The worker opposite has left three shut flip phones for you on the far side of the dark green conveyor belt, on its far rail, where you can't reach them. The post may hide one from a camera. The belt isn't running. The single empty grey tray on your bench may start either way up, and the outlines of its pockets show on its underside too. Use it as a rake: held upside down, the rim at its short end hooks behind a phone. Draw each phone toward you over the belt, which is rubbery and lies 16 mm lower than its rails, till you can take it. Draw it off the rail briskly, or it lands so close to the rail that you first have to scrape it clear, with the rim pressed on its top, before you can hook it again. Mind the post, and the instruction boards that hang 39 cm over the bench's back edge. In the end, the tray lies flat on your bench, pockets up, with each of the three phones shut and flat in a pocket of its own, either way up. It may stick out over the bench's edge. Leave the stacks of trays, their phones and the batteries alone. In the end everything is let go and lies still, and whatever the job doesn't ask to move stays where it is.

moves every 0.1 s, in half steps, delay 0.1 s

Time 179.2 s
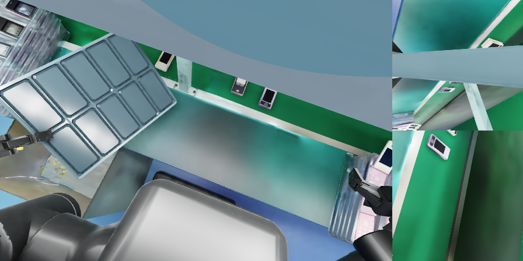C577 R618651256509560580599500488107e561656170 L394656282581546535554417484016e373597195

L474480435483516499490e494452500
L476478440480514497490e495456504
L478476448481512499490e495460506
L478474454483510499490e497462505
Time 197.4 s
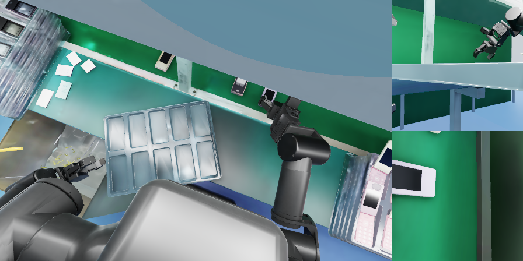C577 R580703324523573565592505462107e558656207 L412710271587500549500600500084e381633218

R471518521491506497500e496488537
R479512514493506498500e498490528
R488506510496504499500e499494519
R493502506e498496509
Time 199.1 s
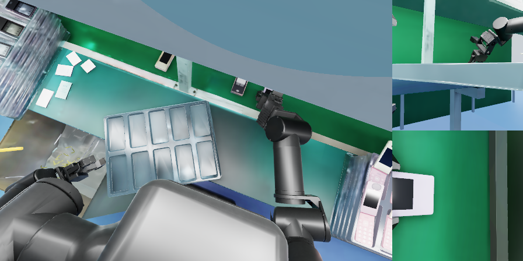C577 R577716333527577558591500458054e562650221 L412710271587500549500600500084e381633218

R502500499500500500460
R502500499500500500460
R502500499500500500460
R498466494
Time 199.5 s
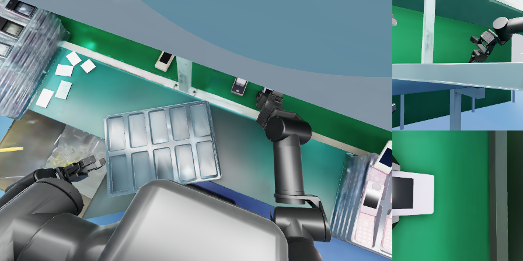C577 R578716333527577558591500458053e562650221 L412710271587500549500600500084e381633218

R495432489
R501448496
R506484498e513498494
R503504495e512498497
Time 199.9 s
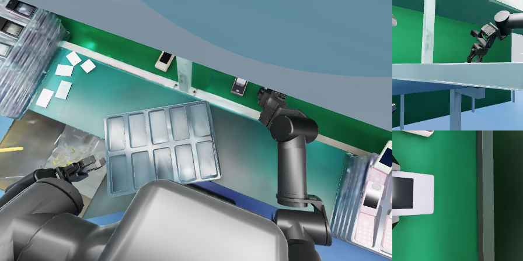C577 R576707332526577558591501458053e563651219 L412710271587500549500600500084e381633218

R504502499
hold
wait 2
R478494502501496498490e499502498
R415480500503484497490e499506490
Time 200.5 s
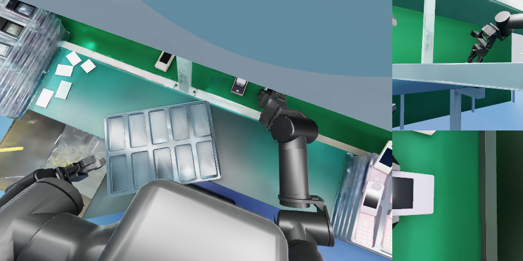C577 R576708332527577558591500458053e564651218 L412710271587500549500600500084e381633218

R331472485503466497490e496510478
R272474455503454497490e493514471
R253482421500452500490e492516467
R284492404496458501490e493512471
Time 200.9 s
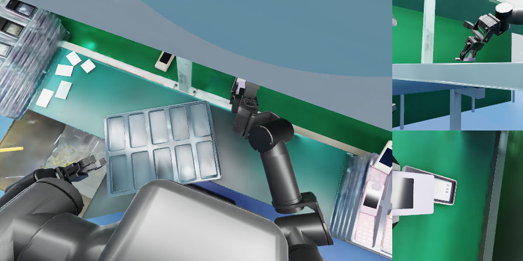C577 R542701327514575565598499480053e564652215 L412710271587500549500600500084e381633218

R358498423497470503490e498508480
R443500463499486502490e501504489
R493502490
hold
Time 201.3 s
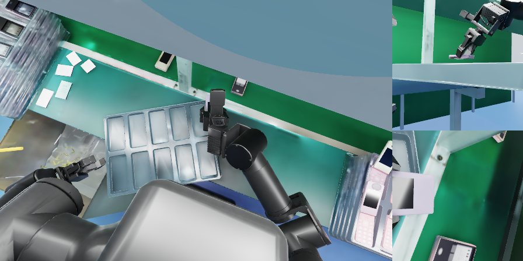C577 R517700315501576565600500497053e562654211 L412710271587500549500600500084e381633218

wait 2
R456504486498494499490e482504503
R359506454498482499490e448510507
R282500425499470502490e420512511
R309494427499472504490e431508506
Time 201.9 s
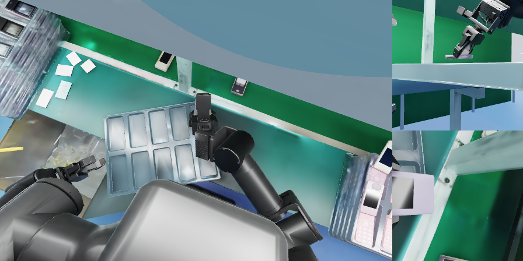C577 R494701307495577564600499508053e557655212 L412710271587500549500600500084e381633218

R413496465499486502490e468504503
R481500493
hold
hold
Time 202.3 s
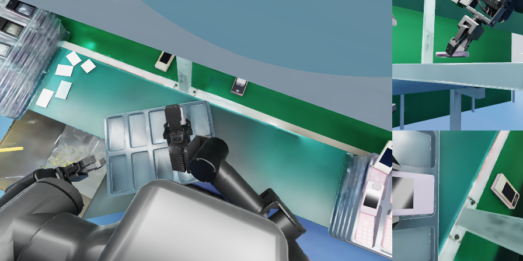C577 R483701303491577563599501514053e550656213 L412710271587500549500600500084e381633218

hold
R502516508
R505530515499498498490
R506540513
R500540508e513492517
